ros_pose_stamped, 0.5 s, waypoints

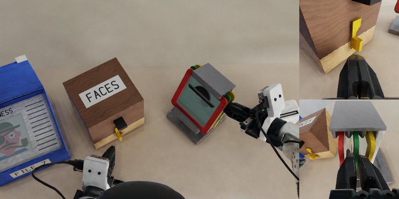R 364 -151 128, 54 78 -31, 66 -62 -42, 5. L 273 99 46, 95 -17 -26, -17 -98 0, 0. Camera -3 -3 859, 45 3 -89, 7 -100 1
right_pose: {position: {x: 0.3643, y: -0.1513, z: 0.1283}, orientation: {x: -0.783, y: -0.205, z: -0.445, w: 0.383}}
right_gripper: {position: 0.0048}
left_pose: {position: {x: 0.2729, y: 0.0989, z: 0.0459}, orientation: {x: 0.790, y: -0.069, z: 0.607, w: 0.052}}
left_gripper: {position: 0.0000}

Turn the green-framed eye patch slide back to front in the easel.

right_pose: {position: {x: 0.3514, y: -0.1640, z: 0.1273}, orientation: {x: -0.784, y: -0.205, z: -0.442, w: 0.385}}
right_gripper: {position: 0.0000}
left_pose: {position: {x: 0.2730, y: 0.0987, z: 0.0459}, orientation: {x: 0.790, y: -0.069, z: 0.607, w: 0.053}}
